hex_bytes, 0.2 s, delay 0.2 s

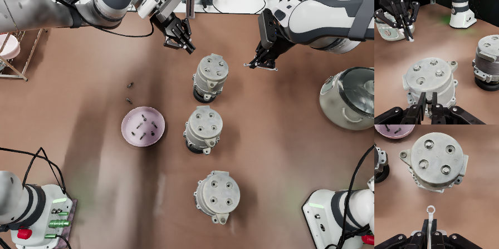R 253 613 484, -37 93 3, 1 -3 100, 7. L 22 597 540, 69 60 -41, -55 6 -83, 13. Camera 838, 2 93 37, 100 -2 0

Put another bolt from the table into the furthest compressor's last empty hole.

800800800800800800FFF7D07E68B97F18597D0FEE
